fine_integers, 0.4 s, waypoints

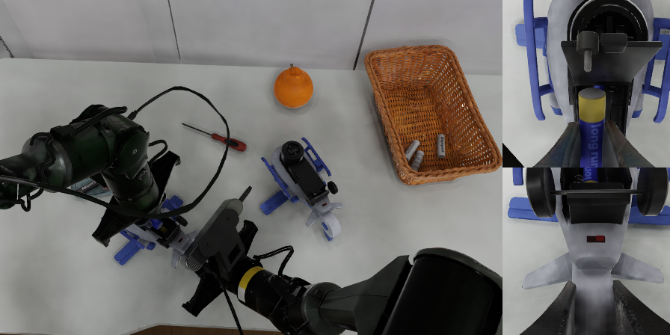R 233 109 62, 41 72 -56, 87 -50 0, 16. L 268 181 123, -1 0 -100, 87 -50 -1, 13. Camera 16 0 761, 48 4 -88, 7 -100 0
23279,10946,6229,-21028,-12129,-11128,1590,26753,18064,12322,-27106,-15712,170,1316

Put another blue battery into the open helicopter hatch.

23276,10947,6230,-21030,-12117,-11119,0,26592,18047,11375,-27013,-15671,178,2816
